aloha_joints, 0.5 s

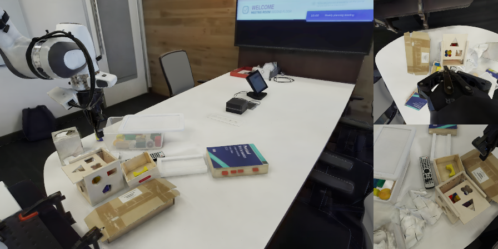R joints 7 1 13 -151 -3 153 28, 408 147 276, 2 -1 -100, 12 99 -1, 0. Camera 81 -511 643, 69 57 -45, 63 -78 -3
[0.120, 0.010, 0.222, -2.635, -0.052, 2.666, 0.483, 0.00]

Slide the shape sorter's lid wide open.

[0.232, 0.400, 0.177, -2.405, -0.216, 2.801, 0.689, 0.00]
